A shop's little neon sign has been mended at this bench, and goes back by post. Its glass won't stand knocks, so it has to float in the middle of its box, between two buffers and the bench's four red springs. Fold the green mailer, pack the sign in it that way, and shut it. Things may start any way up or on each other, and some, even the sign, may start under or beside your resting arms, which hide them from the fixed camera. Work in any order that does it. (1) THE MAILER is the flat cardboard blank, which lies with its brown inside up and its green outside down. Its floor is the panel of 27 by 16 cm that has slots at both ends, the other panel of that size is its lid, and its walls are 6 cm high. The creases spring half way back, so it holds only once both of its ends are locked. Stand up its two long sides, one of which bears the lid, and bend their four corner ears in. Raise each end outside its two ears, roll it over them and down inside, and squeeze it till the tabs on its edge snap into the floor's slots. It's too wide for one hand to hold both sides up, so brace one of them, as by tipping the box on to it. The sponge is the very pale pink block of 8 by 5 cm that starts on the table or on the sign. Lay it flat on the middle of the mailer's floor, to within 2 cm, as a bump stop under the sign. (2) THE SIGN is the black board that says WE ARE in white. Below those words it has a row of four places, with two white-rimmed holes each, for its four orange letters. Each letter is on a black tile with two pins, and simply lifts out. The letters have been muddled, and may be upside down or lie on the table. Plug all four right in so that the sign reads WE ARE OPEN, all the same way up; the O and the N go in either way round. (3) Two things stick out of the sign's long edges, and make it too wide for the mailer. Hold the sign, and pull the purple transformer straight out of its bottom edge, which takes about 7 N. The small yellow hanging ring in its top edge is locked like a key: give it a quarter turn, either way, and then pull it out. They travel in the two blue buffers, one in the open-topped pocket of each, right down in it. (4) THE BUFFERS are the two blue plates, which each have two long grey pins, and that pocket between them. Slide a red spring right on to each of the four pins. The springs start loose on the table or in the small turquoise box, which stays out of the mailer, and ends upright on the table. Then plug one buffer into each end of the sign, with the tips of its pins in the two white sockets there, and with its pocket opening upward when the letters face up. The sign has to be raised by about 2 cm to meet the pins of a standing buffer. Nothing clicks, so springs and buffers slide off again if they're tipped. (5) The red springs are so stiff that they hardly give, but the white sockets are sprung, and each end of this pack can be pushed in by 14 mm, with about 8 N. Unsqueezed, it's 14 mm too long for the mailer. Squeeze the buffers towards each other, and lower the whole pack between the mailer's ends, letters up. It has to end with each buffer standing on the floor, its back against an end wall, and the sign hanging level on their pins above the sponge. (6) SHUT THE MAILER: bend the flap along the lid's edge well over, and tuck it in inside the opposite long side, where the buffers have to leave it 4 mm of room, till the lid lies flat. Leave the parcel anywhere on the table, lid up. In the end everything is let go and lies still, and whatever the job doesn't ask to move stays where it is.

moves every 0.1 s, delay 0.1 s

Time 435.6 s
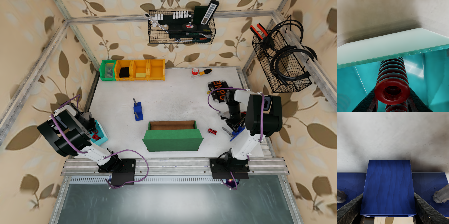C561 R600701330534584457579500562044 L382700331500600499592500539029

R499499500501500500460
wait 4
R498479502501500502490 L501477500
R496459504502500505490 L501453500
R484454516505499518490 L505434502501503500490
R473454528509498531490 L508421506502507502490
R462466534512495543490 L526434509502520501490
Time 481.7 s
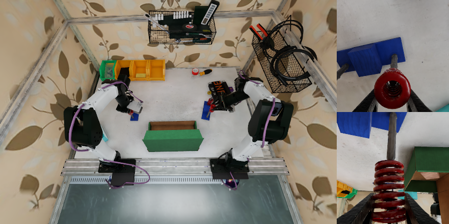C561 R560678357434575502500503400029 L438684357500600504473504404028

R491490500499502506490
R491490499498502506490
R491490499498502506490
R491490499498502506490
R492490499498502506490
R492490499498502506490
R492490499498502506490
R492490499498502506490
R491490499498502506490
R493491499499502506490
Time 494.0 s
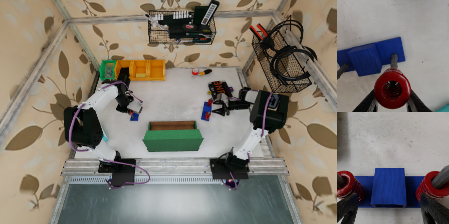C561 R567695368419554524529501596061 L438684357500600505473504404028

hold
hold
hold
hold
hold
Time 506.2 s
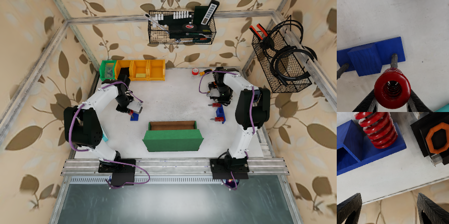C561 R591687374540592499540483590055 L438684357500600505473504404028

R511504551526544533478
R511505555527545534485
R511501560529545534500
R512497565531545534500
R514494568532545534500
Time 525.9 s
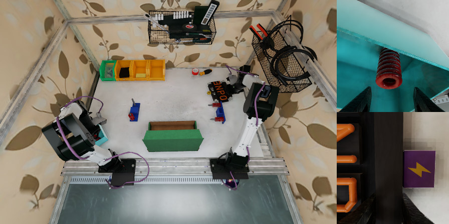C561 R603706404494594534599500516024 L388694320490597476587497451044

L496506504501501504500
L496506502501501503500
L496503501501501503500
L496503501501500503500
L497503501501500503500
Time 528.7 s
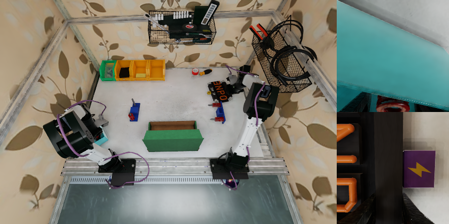C561 R603706404494594534599500516024 L387700321486596478586501450044

hold
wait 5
L500499500500500500460
L500499500500500500460
L499499501500500500471
L499499501500500500472
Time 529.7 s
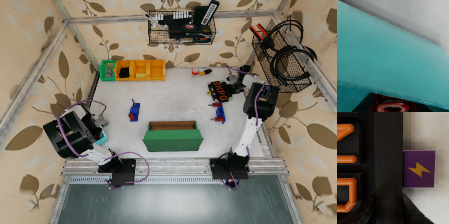C561 R603706404494594534599500516024 L387700321486596477586500450029

L499499501500500500472
hold
hold
hold
L499499502
L499499502
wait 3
L500477500
L500455500
L502438503501502500490
L507432502500504500490
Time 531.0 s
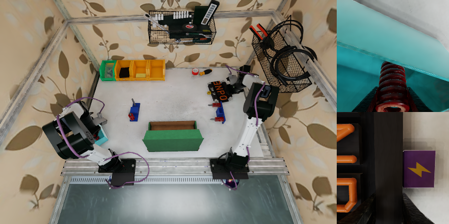C561 R603706404494594534599500516024 L386693323486597478586502450029

L518450505498509498490
L527469508495514496490
L532485516494519496490
L533492523495522497490
L523496520497516498490
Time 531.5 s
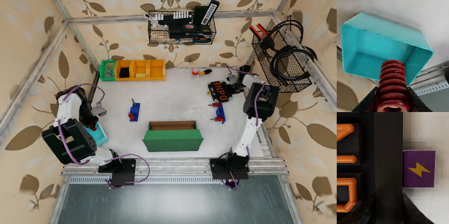C561 R603706404494594534599500516024 L392675330481597483578504437029

L521499522497517498490
L521500525497518498490
L518500522498516498490
L522499527498519499490
L522499527498520499490
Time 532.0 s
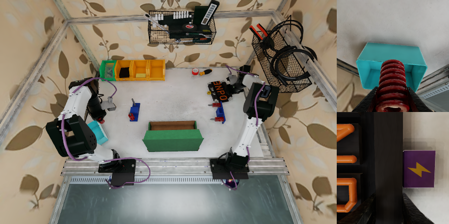C561 R603706404494594534599500516024 L402673339478597487562503422029

L517499523498517499490
L520500526498519499490
L522499527497521499490
L517499523498518499490
L520499527498520500490
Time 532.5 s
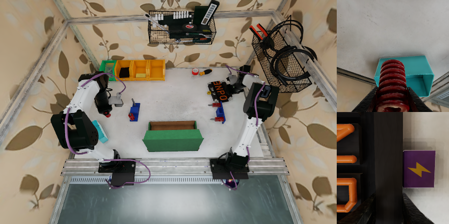C561 R603706404494594534599500516024 L410671349476597492545503411029

L522500527498521500490
L517500524498518500490
L520500528498520500490
L521500529497522500490
L517500525498519501490
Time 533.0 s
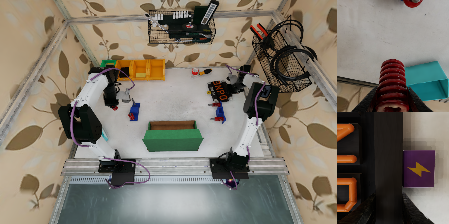C561 R603706404494594534599500516024 L418669359475597497524503403029

L520500527498520501490
L522500527497522501490
L516499525498518501490
L519500528498521501490
L520501527497522502490
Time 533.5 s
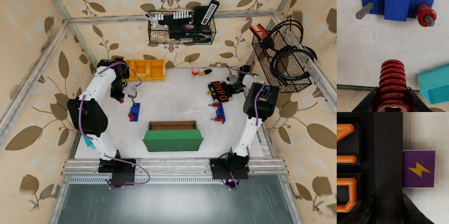C561 R603706404494594534599500516024 L427667370475597504502504400029

L517500524497519502490
L519501526498520502490
L518502523497520502490
L517500523497519502490
L511509517497515502490
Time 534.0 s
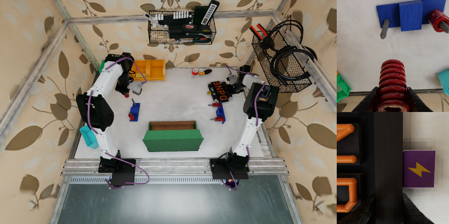C561 R603706404494594534599500516024 L434665380476597509481504402029

L505518509497510502490
L500523503497506502490
L498525503497504501490
L499522506499503501490
L499517507
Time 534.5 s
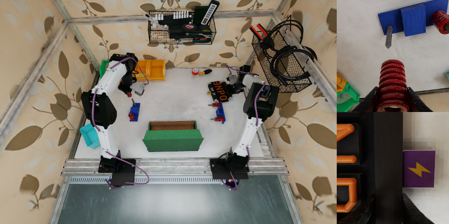C561 R603706404494594534599500516024 L436668381475597508473501404029

L500517506
L499518505
L499519505
L499518505
L498515505
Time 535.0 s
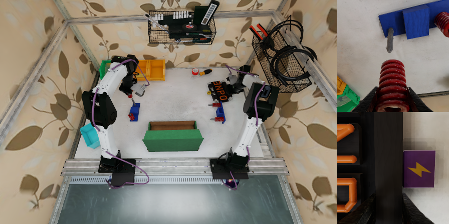C561 R603706404494594534599500516024 L436671382475597508473501404029

L498513504
L498511504
L499510503
L499510503
L499510502
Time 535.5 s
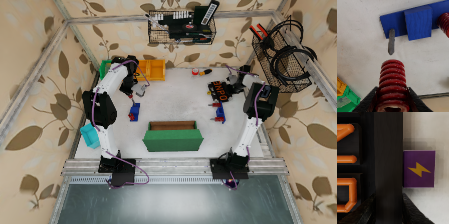C561 R603706404494594534599500516024 L437673382475597509473502404029

L498510502
L498510502
L498509502
L498509503
L498509502
L498509503
L499509502
L499509502
L499509503
L498509503
L498509502
L498509503
L498509502
L498509502
L498509503
L498509502
L499509502
L499509502
L499509502
L498509502
L498509502
L498508502
L499506503
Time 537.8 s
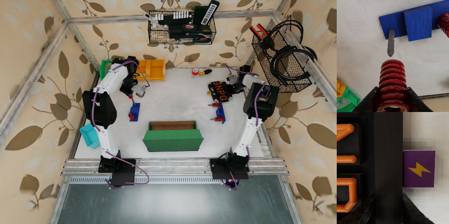C561 R603706404494594534599500516024 L437673382475597508472501404029

L499506502
L499505502
L499505501
L499505501
L499505501
L499505501
L500505501
L500505500
L500504500
L499504500
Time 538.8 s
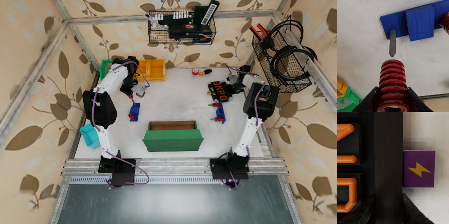C561 R603706404494594534599500516024 L437674383475596509471502404029

L499504500
L499504500
L500504500
L500503500
L500503501
L499503501
L499503501
L499503501
L500503501
L500503501
L501506501
L501509501
L501509501
L500510501
L500510502
L501510502
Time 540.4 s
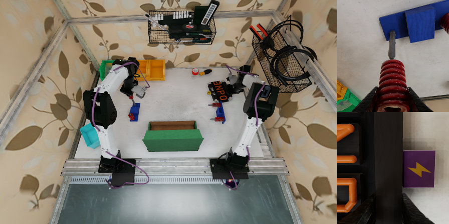C561 R603706404494594534599500516024 L436676383475596509471501404029

L501508501
L500506501
L500505501
L500505500
L500505500
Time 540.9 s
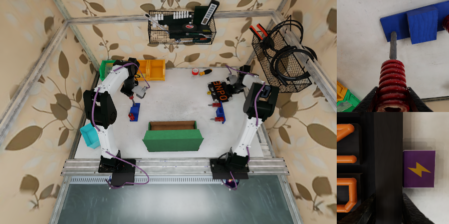C561 R603706404494594534599500516024 L437677383475596509471502404029

L500505500
L500505500
L500505500
L500505500
L500505500
L500504500
L500504500
L500503500
L500502500
hold
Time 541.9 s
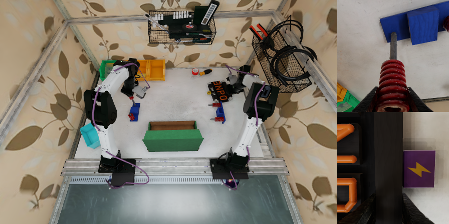C561 R603706404494594534599500516024 L437678383475596509471501404029

hold
hold
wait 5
L500507500500501499490
L501514500
L501525500
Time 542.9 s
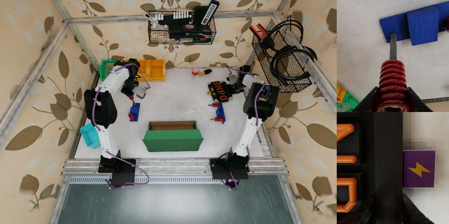C561 R603706404494594534599500516024 L436679383475596508471500404029

L503530502
L503531504
L503529505
L503525506
L503516506
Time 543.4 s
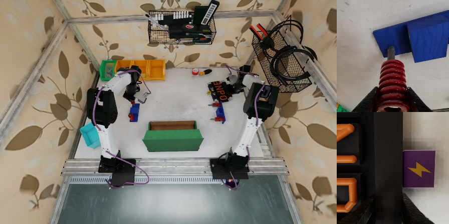C561 R603706404494594534599500516024 L436690382475596507471499404029

L503513505
L503510504
L503511503
L503511503
L503511503
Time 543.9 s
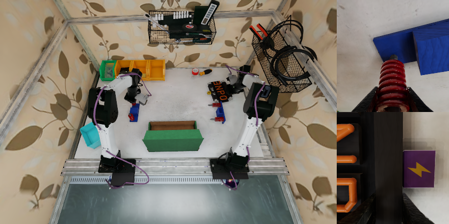C561 R603706404494594534599500516024 L436695383475596508471500404029

L503510502
L503510502
L503507502
L503505502
L503502502
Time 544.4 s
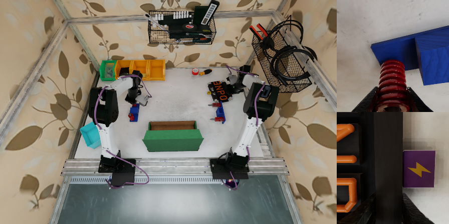C561 R603706404494594534599500516024 L436699383475596508471500404029

L503501502
L503501502
L503501502
L503501502
L503501502
L503501502
L502500501
hold
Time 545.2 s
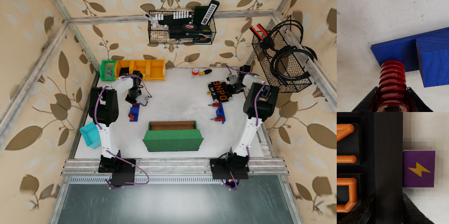C561 R603706404494594534599500516024 L436699383475596508470501405029

hold
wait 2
L500500500500500500515
L500500500500500500515
L500500500500500500514
hold
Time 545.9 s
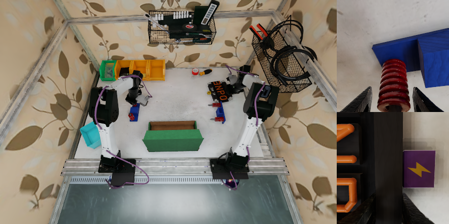C561 R603706404494594534599500516024 L437699384475596509470502405042

L500500497
L500500497
L499479497
L499458496
L498442496497499496500
L496430495497498492500
L494443483491495478500
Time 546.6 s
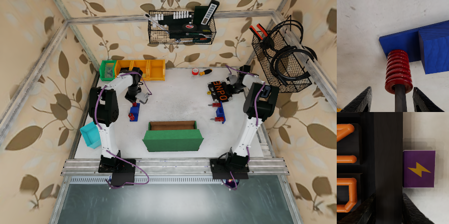C561 R603706404494594534599500516024 L438692386476597510469502405043

L490459470484493466500
L487473462481491455500
L491477461482490449500
L501482464489490446500
L509485467494489444500
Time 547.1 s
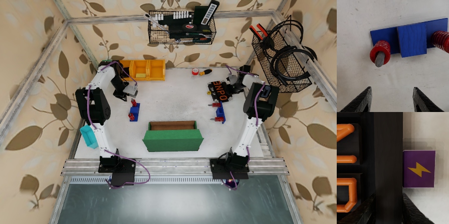C561 R603706404494594534599500516024 L430683379515599494481497402043

L513496470497489448517
L513499477501488452517
L513509490505491465511
L512520501507494476500
L510518508508497485500
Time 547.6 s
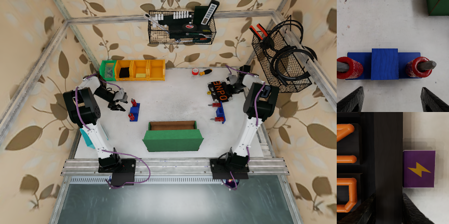C561 R603706404494594534599500516024 L430690368562578491494493400059

L507516509506498490500
L504508507504498493500
L503500505502498494500
L503496503501498494500
L503495501500497494500
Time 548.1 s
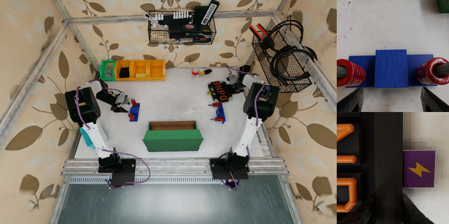C561 R603706404494594534599500516024 L432696370566575495493500400059

L503495500499497494500
L503495500499497495500
L503495499499497495500
L502495499499497495500
L503494499498497495500
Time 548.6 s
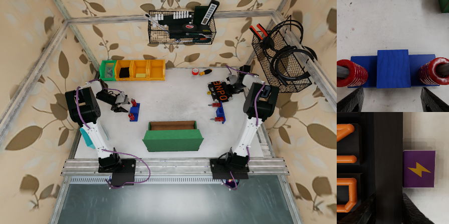C561 R603706404494594534599500516024 L432696370567575496493501400059

L503494498498497494500
L503494498498497494500
L503494498498497495500
L503494498498497495500
L502494498498497495500
L502494498498497495500
L506502498498497495500
L508509498498497494500
L510514498498497494500
L511514500498497494500
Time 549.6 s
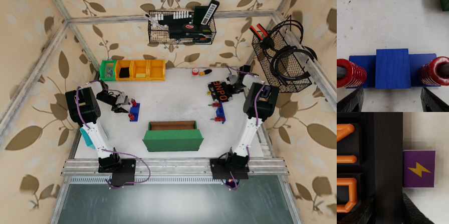C561 R603706404494594534599500516024 L432698370567574497493501400059

L509508501498497495500
L509505502499497495500
L509503501498497495500
L509504499497496495500
L509505499497496495500
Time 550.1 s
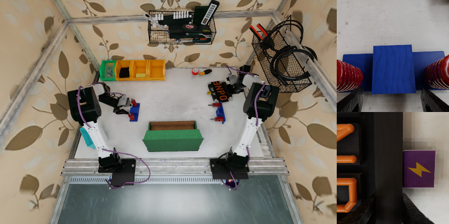C561 R603706404494594534599500516024 L433703370567574497493503400059

L510506498497496494500
L509505499497496494500
L508503499497496494500
L507499500497497495500
L507497499497497495500
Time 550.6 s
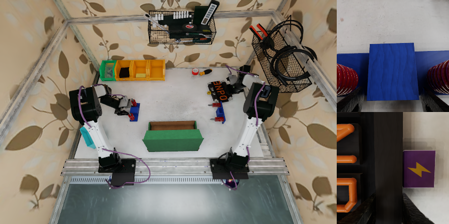C561 R603706404494594534599500516024 L434706370567574498494503400059

L507496499496497495500
L507496499496497495500
L506496499496496495500
L506495499496496495500
L506495499497496495500
L506495499497497495500
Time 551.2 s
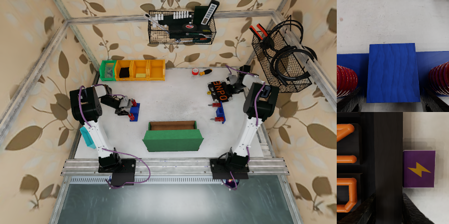C561 R603706404494594534599500516024 L434706370567574498494503400059

L506495499497497495500
L506495498497497495500
L506495498497497495500
L506495498497497495500
L506494498497497495500
L506494498497497495500
L506495498496497495500
